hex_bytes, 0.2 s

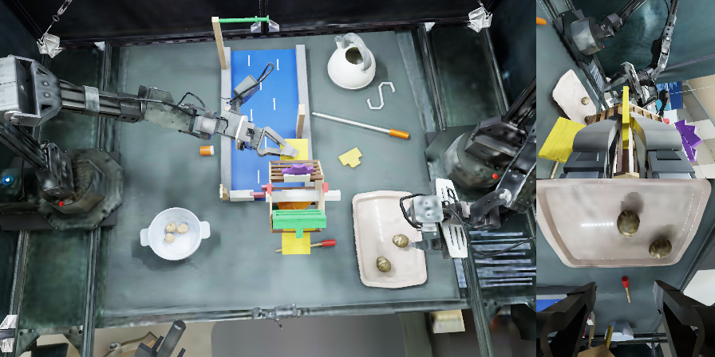R 290 851 169, -51 86 -4, 4 -3 -100, 53. L 39 751 302, 96 8 -26, 1 -96 -28, 6. Camera 970, -1 95 32, 100 1 0

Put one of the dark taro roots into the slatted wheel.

8958118577F87F37F22B7800800800800800800FFF
